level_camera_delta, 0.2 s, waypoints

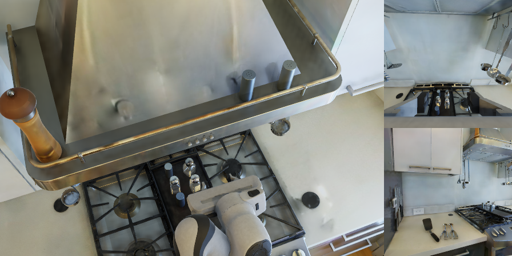R 63 1016 460, -27 48 83, 95 -1 31, 56. Camera 1566, -1 85 53, 100 1 0

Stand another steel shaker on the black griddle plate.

R519421481498513500499
